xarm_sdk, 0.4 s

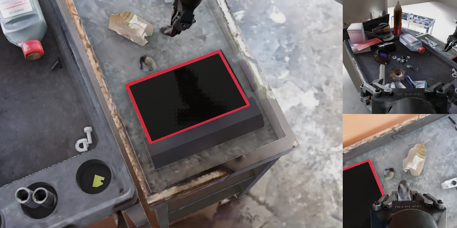R 599 -74 -94, 2 27 -96, 98 -21 -4, 27. L 291 455 174, 73 -33 -59, -38 -92 5, 102. Camera 79 25 865, 31 -6 -95, -18 -98 0
right.set_servo_cartesian([598.9, -74.3, -94.5, -177.3, -15.7, 76.9])
right.set_gripper_position(226)
left.set_servo_cartesian([291.5, 455.4, 174.2, 175.4, -53.4, -18.6])
left.set_gripper_position(850)

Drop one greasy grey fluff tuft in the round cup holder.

right.set_servo_cartesian([589.6, -57.2, -76.5, -177.1, -16.3, 77.7])
right.set_gripper_position(179)
